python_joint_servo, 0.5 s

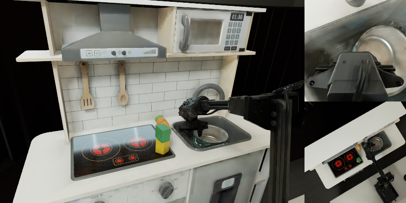R joints -6 16 9 -32 50 40, 384 -103 -15, 27 -43 -86, -50 -82 26, 24. Camera -99 290 356, 84 -39 -39, -41 -91 3
arm.servo_j([-0.098, 0.271, 0.154, -0.564, 0.874, 0.694])
arm.gripper.move(0.024)

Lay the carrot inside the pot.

arm.servo_j([-0.025, 0.128, 0.007, -0.260, 1.036, 0.303])
arm.gripper.move(0.042)
